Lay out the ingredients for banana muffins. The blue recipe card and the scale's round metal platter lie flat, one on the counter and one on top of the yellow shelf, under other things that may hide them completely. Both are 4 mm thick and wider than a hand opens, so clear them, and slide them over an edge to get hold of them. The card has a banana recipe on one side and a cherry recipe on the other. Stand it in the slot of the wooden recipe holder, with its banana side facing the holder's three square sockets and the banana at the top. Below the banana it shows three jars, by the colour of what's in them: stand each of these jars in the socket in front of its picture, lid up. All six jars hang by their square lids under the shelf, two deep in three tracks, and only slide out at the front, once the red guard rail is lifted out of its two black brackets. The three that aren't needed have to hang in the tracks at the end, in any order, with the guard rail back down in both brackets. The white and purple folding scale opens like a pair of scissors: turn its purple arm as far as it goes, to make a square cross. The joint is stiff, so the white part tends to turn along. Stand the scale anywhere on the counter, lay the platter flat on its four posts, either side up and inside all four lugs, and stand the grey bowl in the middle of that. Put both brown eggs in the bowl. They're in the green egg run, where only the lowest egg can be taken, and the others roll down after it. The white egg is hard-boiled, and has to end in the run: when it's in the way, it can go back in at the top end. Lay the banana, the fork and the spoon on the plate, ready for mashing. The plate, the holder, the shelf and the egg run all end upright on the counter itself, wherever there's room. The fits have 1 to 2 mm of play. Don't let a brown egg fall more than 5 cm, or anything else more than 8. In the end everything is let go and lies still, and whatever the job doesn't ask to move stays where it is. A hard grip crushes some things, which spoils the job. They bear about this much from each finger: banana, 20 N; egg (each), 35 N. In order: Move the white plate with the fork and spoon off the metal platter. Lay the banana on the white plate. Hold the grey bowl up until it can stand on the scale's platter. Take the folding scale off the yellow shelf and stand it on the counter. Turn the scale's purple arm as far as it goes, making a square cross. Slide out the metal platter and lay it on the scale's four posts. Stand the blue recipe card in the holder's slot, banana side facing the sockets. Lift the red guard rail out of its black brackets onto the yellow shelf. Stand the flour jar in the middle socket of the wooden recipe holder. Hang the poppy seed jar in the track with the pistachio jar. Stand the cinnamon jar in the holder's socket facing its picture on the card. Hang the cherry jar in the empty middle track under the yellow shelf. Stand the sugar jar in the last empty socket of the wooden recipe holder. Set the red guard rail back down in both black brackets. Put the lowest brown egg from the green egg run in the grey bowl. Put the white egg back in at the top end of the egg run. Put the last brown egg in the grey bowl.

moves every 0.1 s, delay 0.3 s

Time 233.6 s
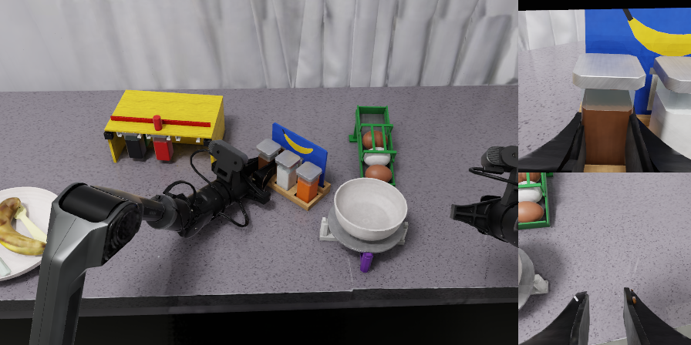C543 R588635374513567573599500483024 L505671439567510574574499433032

R496503540492495502500
R494505540493496501509 L500500500499500500514
R491505538494496500509 L500500500499500500510
R489505536494497500505
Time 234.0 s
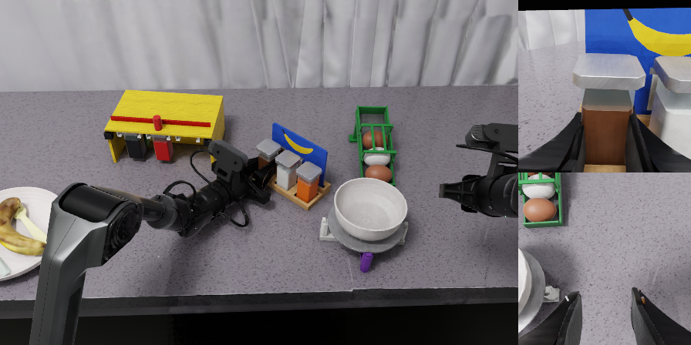C543 R585638386504575566599503490034 L505671439567510574574499433032

R488505536495498499509
R486505535496498499509
R486505532497498499505
R485506531497498499510 L496501497
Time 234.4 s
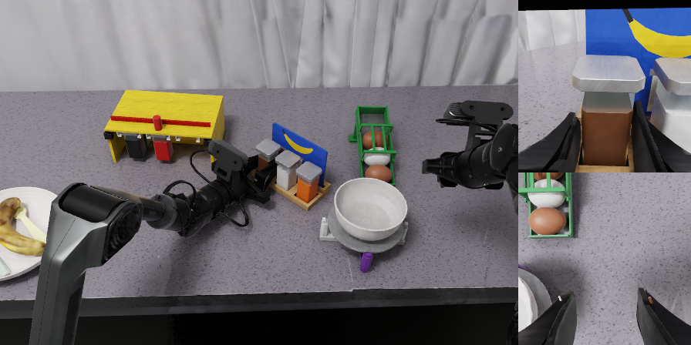C543 R582642400500580559600504495044 L505671439567510574574499433043

R484506531498499498509 L492500494
R484506531498499498505 L489500492
R489500520 L491499494
R488501519500500498511 L486497492501498499500
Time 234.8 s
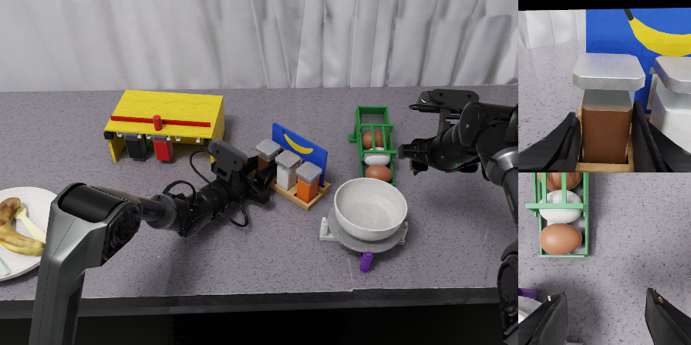C543 R575648414497585553600504498058 L504672438567512574574499433043

R487503520500501498511 L481496488501497500500
R484505524500501498506 L476495484502496500500
R488501517 L479495489502497500500
R487504506499501497510 L472493496500492501500
